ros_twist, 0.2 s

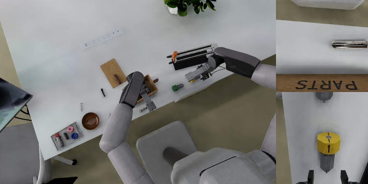R 436 -329 58, 1 -3 -100, 100 0 1, 42. L 501 53 31, 1 -10 -99, -11 99 -10, 39. Camera 283 172 1120, 20 -9 -98, -41 -91 0

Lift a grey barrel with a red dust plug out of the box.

right_twist: {linear: {x: 0.000, y: 0.000, z: 0.000}, angular: {x: 0.00, y: 0.00, z: 0.00}}
right_gripper: {position: 0.044}
left_twist: {linear: {x: 0.002, y: -0.004, z: -0.029}, angular: {x: 0.00, y: 0.00, z: 0.00}}
left_gripper: {position: 0.038}
